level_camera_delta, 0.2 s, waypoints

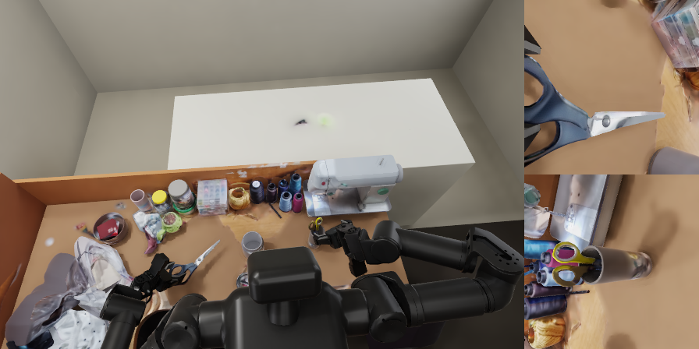R 213 1075 427, -24 80 55, -90 2 -43, 106. L -370 1263 330, 43 75 50, 76 -1 -65, 62. Camera 1325, -2 85 53, 100 2 0

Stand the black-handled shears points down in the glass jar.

R500500500500500500501 L521450506501501500463
